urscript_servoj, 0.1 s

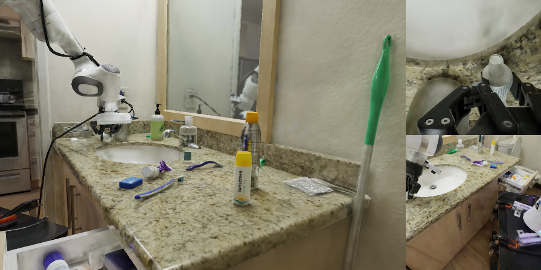R joints 10 27 -11 -116 59 147 -104, 656 34 25, 30 39 -87, -80 60 -1, 33. Camera -278 -844 235, 91 39 -15, 40 -92 3
servoj([0.1694, 0.4759, -0.1971, -2.0165, 1.0373, 2.5728, -1.8141])
rq_move(159)

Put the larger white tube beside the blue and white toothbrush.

servoj([0.1878, 0.2475, -0.2433, -2.1634, 0.9003, 2.5238, -1.6991])
rq_move(254)
